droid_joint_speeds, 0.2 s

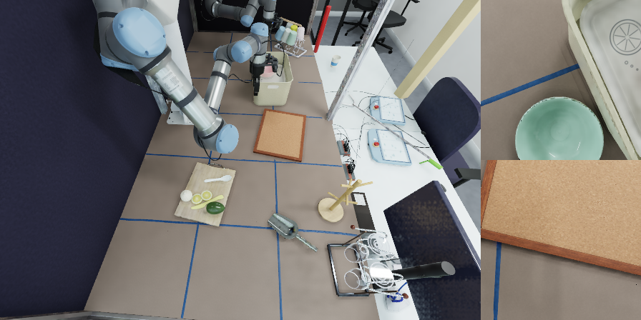R joints 44 -44 114 -125 118 53, 453 -147 315, 0 -1 -100, 5 -100 1, 74. L joints -67 -103 -110 -79 -131 -10, 521 502 248, -2 1 -100, -37 -93 0, 35. Camera 425 -1094 1037, -3 56 -83, 100 6 0

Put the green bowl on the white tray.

[0.00, 0.00, 0.00, 0.00, 0.00, 0.00, 0.15, -0.02, 0.04, 0.28, -0.30, -0.17, 0.12, 0.60]
